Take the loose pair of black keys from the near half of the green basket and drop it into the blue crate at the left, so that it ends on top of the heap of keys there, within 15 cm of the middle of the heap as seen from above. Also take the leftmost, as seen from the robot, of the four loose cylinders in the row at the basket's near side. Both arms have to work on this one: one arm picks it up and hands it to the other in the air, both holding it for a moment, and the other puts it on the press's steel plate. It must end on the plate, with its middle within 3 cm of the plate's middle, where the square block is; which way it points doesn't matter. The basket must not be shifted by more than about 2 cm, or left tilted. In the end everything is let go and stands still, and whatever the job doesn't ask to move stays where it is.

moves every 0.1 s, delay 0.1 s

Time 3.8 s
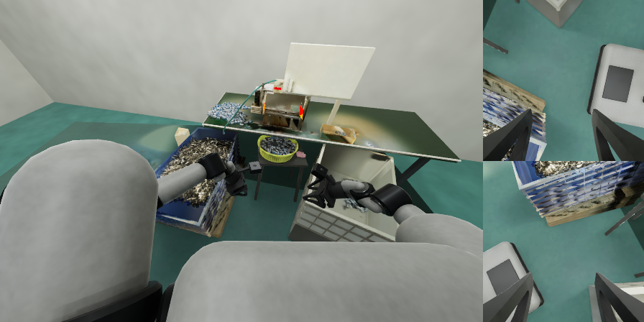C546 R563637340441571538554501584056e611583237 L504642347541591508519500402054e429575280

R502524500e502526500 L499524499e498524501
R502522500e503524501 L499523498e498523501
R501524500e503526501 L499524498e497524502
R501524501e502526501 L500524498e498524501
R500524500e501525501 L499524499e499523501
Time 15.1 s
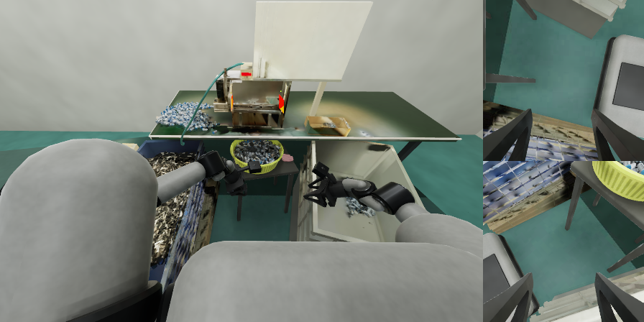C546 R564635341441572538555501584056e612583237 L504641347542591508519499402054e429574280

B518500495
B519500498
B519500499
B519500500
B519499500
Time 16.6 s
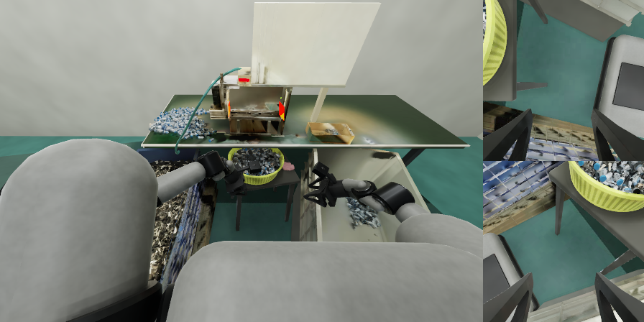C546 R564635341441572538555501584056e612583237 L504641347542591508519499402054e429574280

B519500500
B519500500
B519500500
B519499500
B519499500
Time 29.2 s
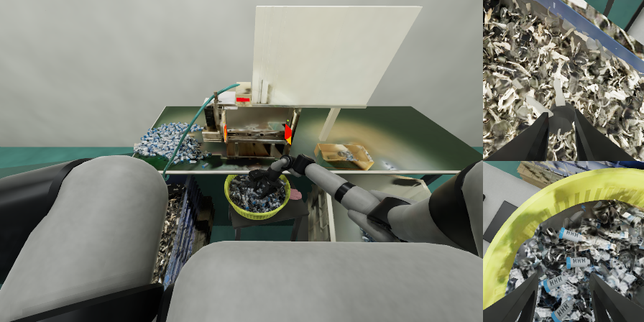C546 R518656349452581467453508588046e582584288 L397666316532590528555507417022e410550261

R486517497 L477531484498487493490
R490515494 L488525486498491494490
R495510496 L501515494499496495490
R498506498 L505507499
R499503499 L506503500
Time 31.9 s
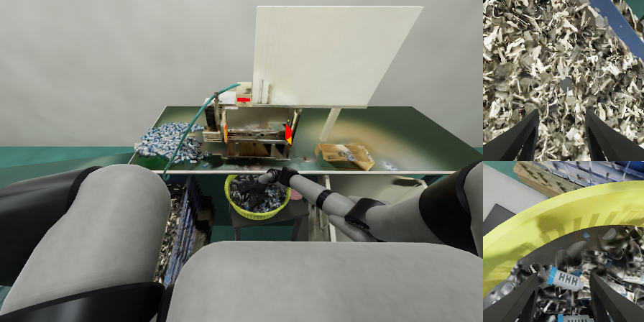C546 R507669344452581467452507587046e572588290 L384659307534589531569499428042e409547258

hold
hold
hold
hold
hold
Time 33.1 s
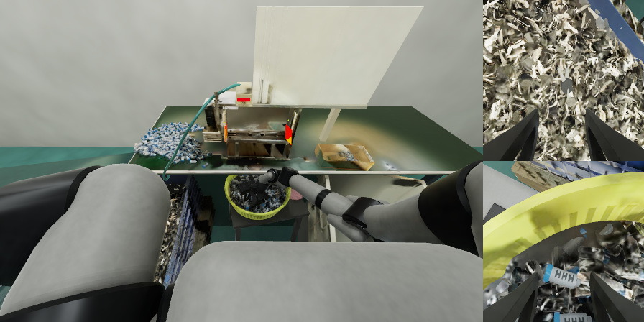C546 R507670345452582467452507588032e571588290 L384659308534589532570499428042e409546258

R499501500500500500469
R499500500500500500470
R499501499500499500470
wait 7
R500496500501499502490 L510494503499500496500
R501491501503498504490 L520487506498500492500
R501483502505497506490 L535477510496501486500
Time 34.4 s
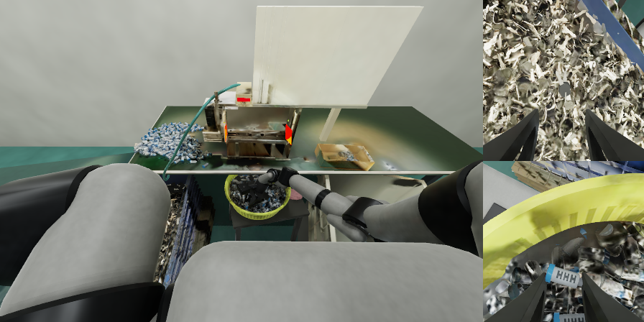C546 R507669345451581468451505587031e573588290 L388657309539587531570495429042e409544258

R503479502506497507490 L543471512495502484500
R504475501507496509490 L549470515495502482500
R505472500508495511490 L551472517495501482500
R507471501509495511490 L553478516494502482500
R508471501509495511490 L556482517494502481500
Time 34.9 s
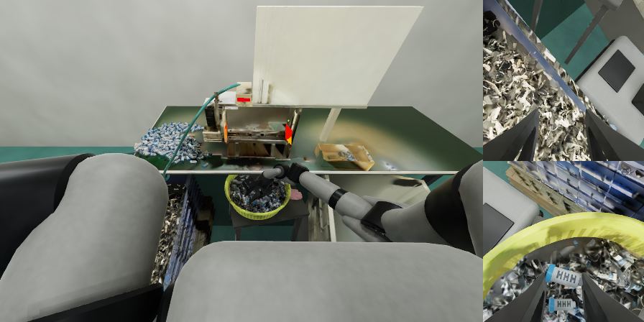C546 R508657345442577473444487582031e581586287 L411644316562575524564470429042e409536258

R510470503509495511490 L556485520495502481500
R511470503509495511490 L561488522495502480500
R512470501509496511490 L561488523495502480495
R512470501509496511490 L561487523496502480495
R512471501509495510490 L561487523496502480495
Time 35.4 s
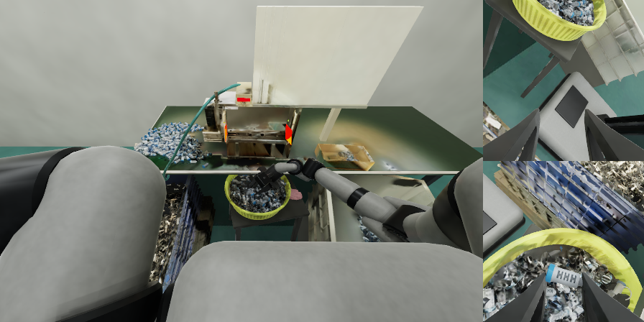C546 R512641345431569478441463572031e590584283 L439637325583553516549444433039e410540261

R511471501509495510490 L561488523495503480500
R509473502508496510490 L561487523495503480500
R508477502506497508490 L561487523496502480500
R506483501504498506490 L560487522496502480500
R505486502504499505490 L559488522495502480500
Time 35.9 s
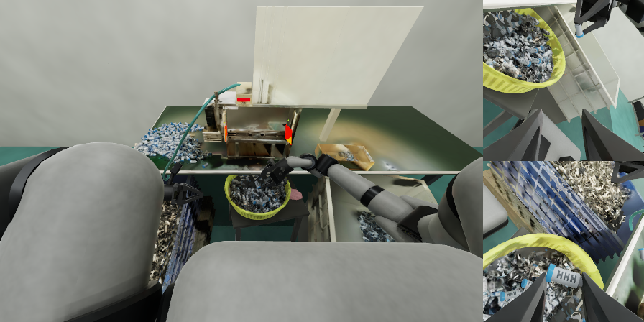C546 R516629345423560480442445561031e595582281 L472629336597521510522424438036e414554268

R503491502503500503490 L558489520495501482495
R501495502 L559490518496501483495
R500497501 L556495513498501489500e519533510
R500497501 L553499510499500496500e517527508
R500497501 L543503502
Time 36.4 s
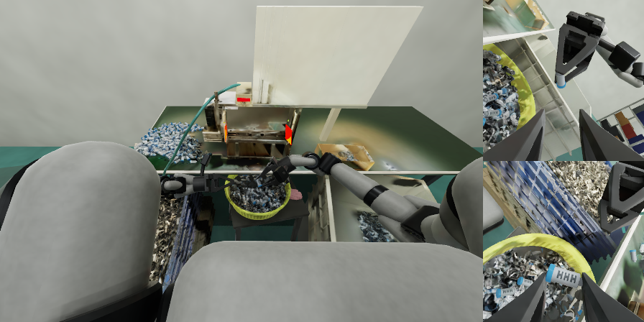C546 R517627345422559481443443559031e595581281 L497624345600500509505418442031e421567275

R500497501 L534503500
R500499501 L517505498
L507505497
L502505497
L501505497
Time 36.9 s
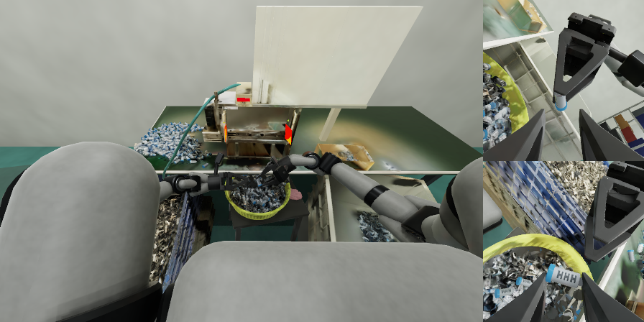C546 R517626345421559482443442559031e596581281 L507624346600499509504418443031e425572276

L501505497
L501505497
L501504498
L501503499
hold
hold
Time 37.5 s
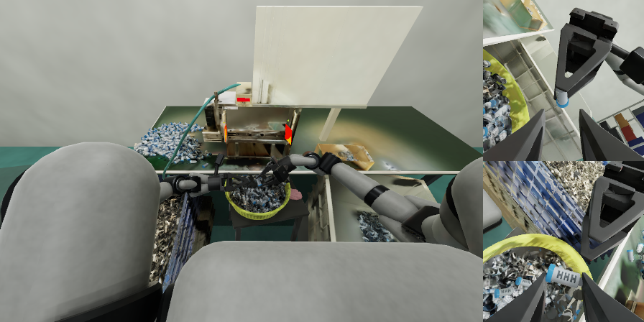C546 R517626345421559482443442559031e596581281 L508625345600500508504418443031e425572276

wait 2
L507503499
L514503498
L520503498
L523502497
L520501499
L517500500
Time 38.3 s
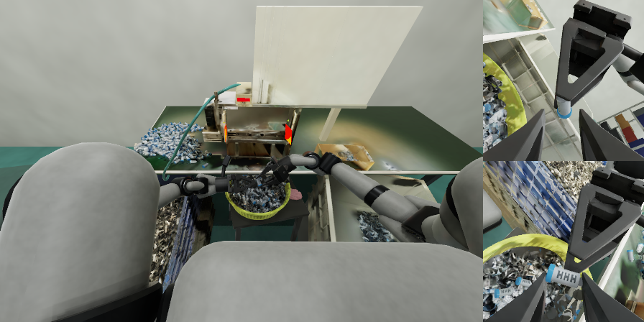C546 R517626345421559482443442559031e596581281 L516626345600500508505418443031e427575277

L509500501
L504500500
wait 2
L503501500
L505500500
L504500500
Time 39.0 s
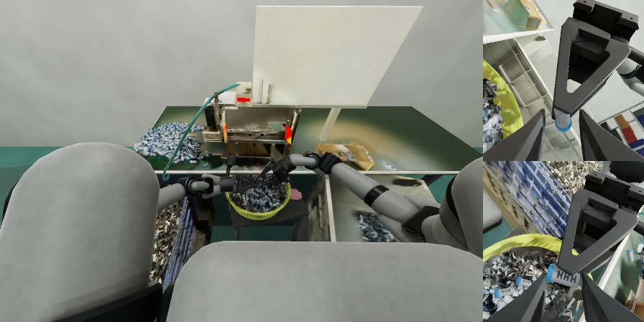C546 R517626345421559482443442559031e596581281 L519626345600500508505418443031e429576278

hold
L501500500500500500470
L501500500500500500470
L501500500500500500485
L501500500500500500489
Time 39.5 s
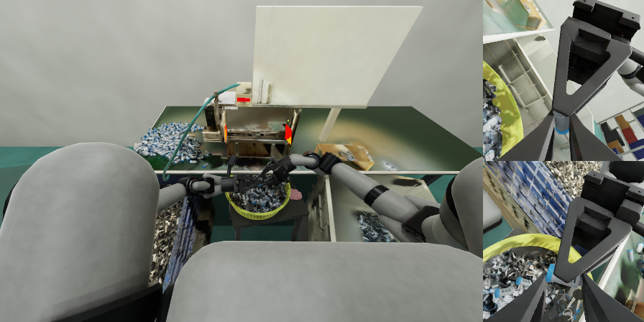C546 R517626345421559482443442559031e596581281 L519626345600500508505418443012e429576278

L500500500500500500489
L500501500500500500489
L500501499
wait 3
R500501500500500500516
R500501500500500500516
R500501500500500500514
L498501503
L498501503
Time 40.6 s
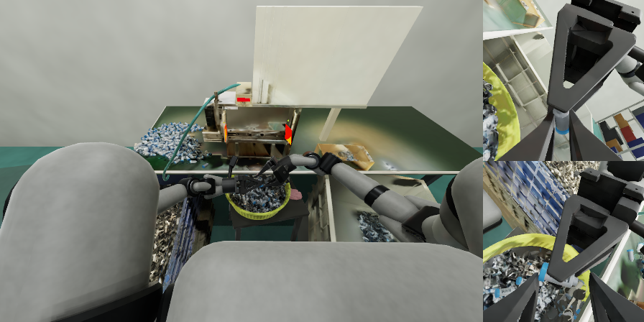C546 R517626345421559482443442559045e596581281 L520626344600500507504418443012e429576278

L498501503
L498501503
R509494502 L499501502
R519487505
R536479509 L497496501502497503490
R546471512 L494490501504494506490
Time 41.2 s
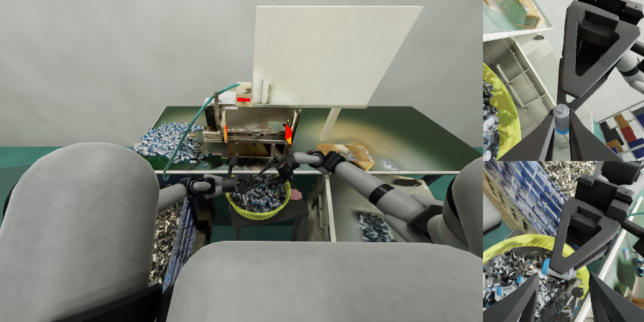C546 R523620346420556481445441559045e599577281 L520625344600502509507418443012e427575277

R549470513 L491484505508490510490
R549473512 L490485508509488513490
R538481509 L491486517509487514490
R529487507 L493487526510486515490
R515496503 L495487530511485515490
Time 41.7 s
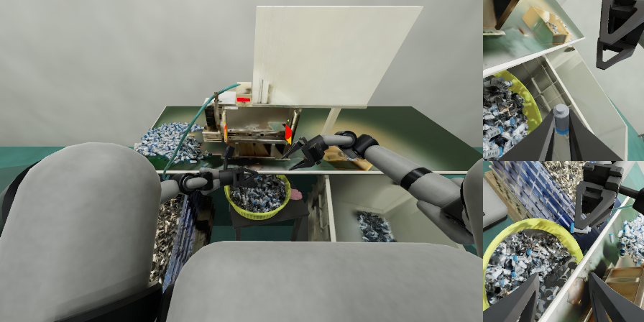C546 R541607351420557482445441559045e605567282 L516618351594518530534431436012e422568274

R508502501e502490504 L496488529511486516490
R504504500e501490504 L497489529511487516490
R504502501 L498486530512487515490
R504502501 L501483530512487514490
R503504499 L501485529511487514490
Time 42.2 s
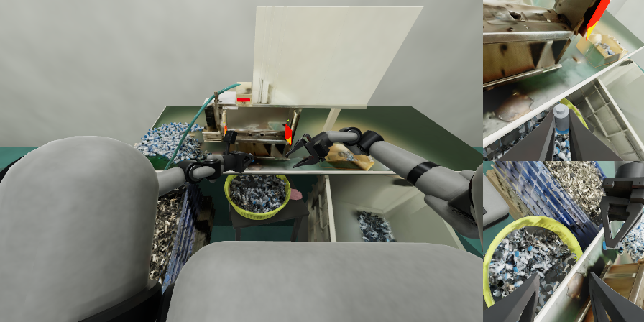C546 R543605352421558482444441559045e606563283 L512613367574534558567458439012e423567278

R503504499 L500485530511487515490e515511513
R502503500 L500486530511487515490e518513514
R501503500e499495504 L499486530511486514490
R500502499e499494504 L499490527509487514490
L500493518507490509490
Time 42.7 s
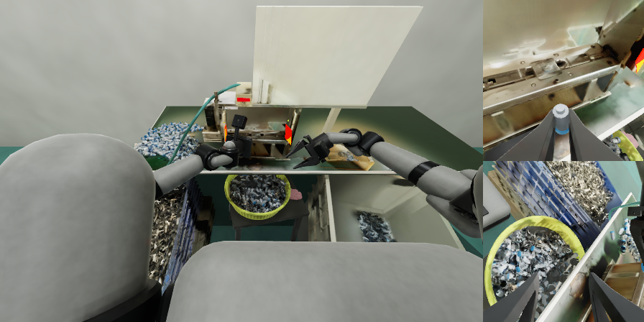C546 R543607351421558481444442559045e606562283 L509604384546537581588493453012e431574283

L509505504502494502490
L507508501500498503490
L497500505e508509498
L499501501e504506498
L500502500
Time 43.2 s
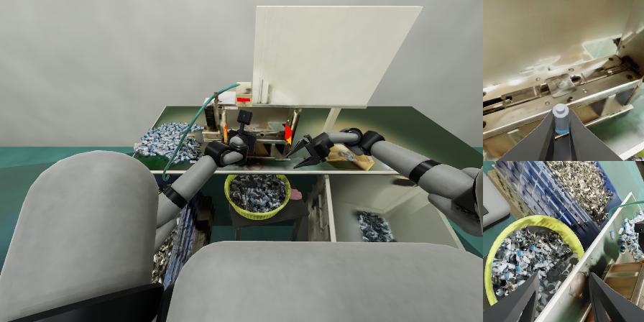C546 R544606352421558482444442559045e607562283 L510603388537535586592500460012e443590280

R500502500 L503503498
R500502500 L503502498
R500503500 L502502499
R499502499 L502501499
hold
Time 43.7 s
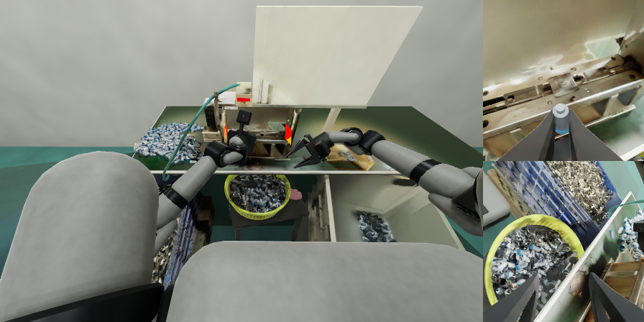C546 R544606352421558482444442559045e607561283 L510603388537535586592500461012e444590280

hold
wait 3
L505506510
L509511521
L512515532e533509514
L515510538e540509517
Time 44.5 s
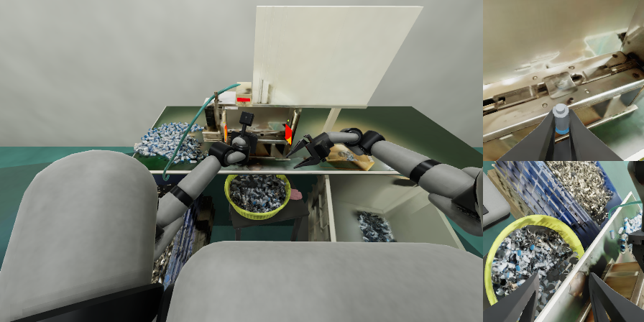C546 R544606352421558482444442559045e607561283 L513607392537537585591500460012e448591282

L515509533
L512511526
L507503520
L505501515e519503505
L500503510e516508499
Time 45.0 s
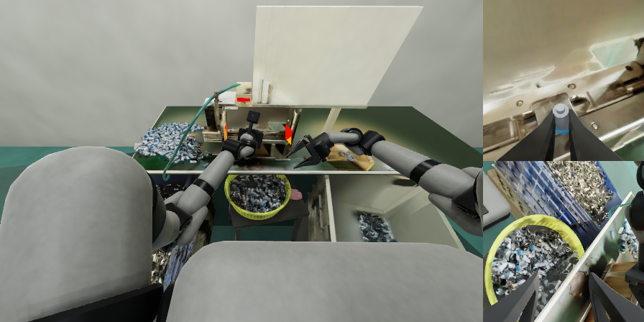C546 R544606352421558482444442559045e607561283 L519612405538536585591500459012e461591289

L499508504
L499512499
L498508500
L498502501
L498501501
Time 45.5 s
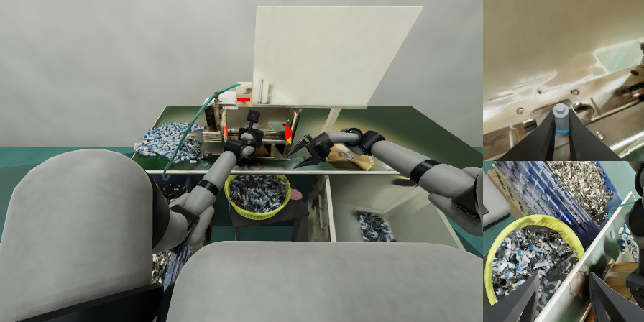C546 R544606352421558482444442559045e607561283 L519613407538535586592500460012e465593288

L498501501
L498502501
L498501501
L498502501
L499502500
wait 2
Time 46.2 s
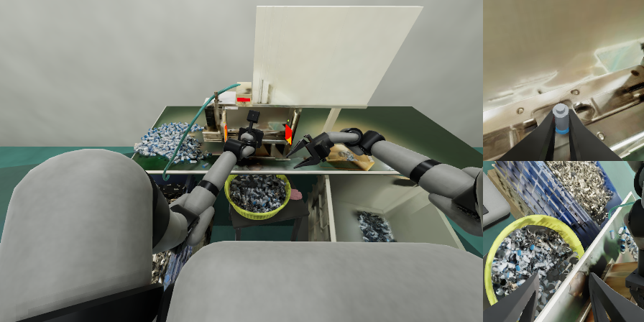C546 R544606352421558482444442559045e607561283 L519613407538535586592500460012e465593288

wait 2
L500501500500499500520
L500501500500499500520
L499501500500499500517
hold
L500502500
L501502500
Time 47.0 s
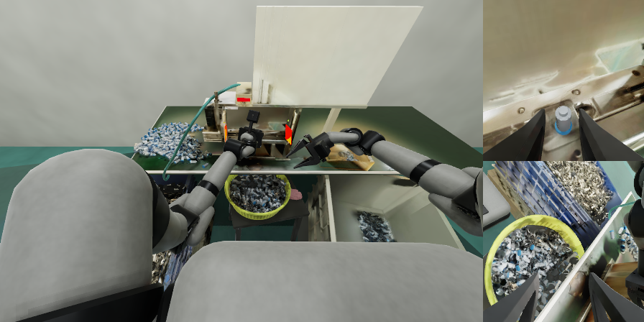C546 R544606352421558482444442559045e607561283 L519613407537535586592500460030e465593288

hold
L496499490
L492498481
L488497472500500500500
L486500467e490520469
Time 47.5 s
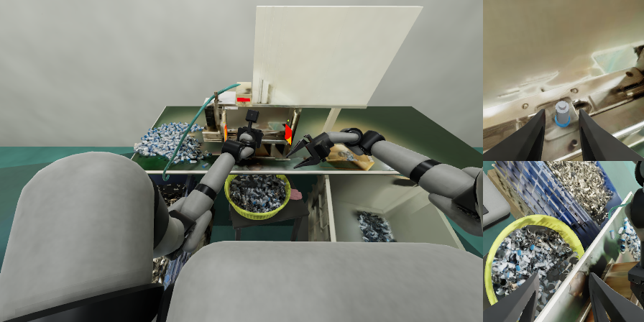C546 R544606352421558482444442559045e607561283 L517610403537533587592500461030e463595284

L484497461e491523463
L482494457
L485495465
L487500474
L492503487e503509485
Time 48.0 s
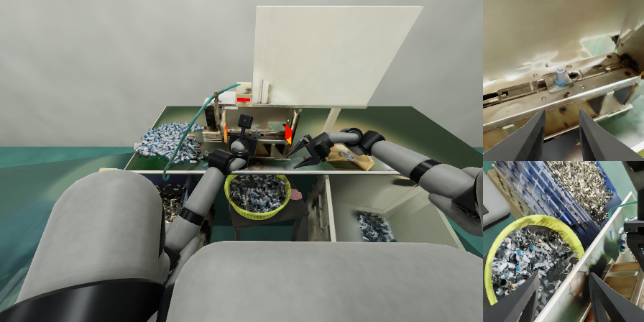C546 R544606352421558482444442559045e607561283 L510606384537534587592500461030e457603270

L496504495e507507492
L501503499
L502500500
hold
hold
hold
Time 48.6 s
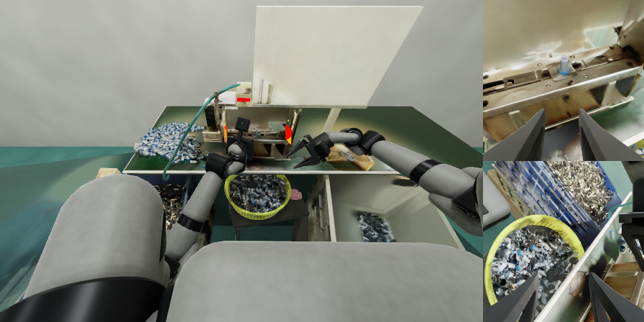C546 R544606352421558482444442559045e607561283 L509607383536535586592500461030e457604266

hold
hold
hold
hold
hold
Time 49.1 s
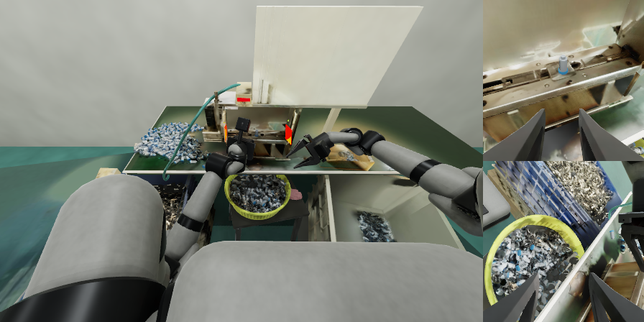C546 R544606352421558482444442559045e607561283 L509607383537535586592500461030e457604266

hold
hold
hold
hold
hold
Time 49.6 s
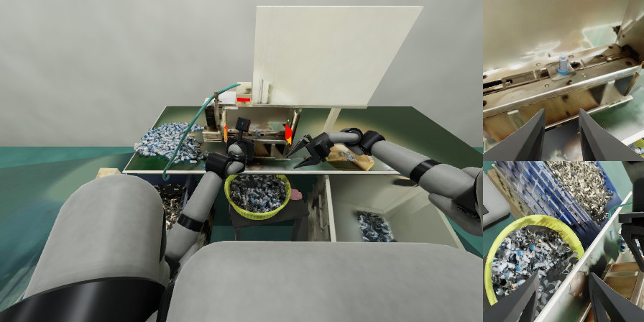C546 R544606352421558482444442559045e607561283 L509607383537535586592500461030e457604266

hold
hold
hold
hold
hold
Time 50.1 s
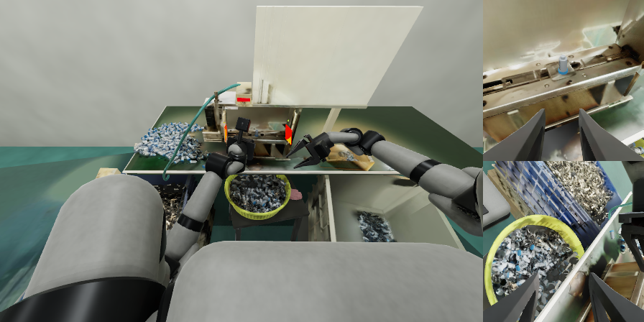C546 R544606352421558482444442559045e607561283 L509607383537535586592500461030e457604266

done
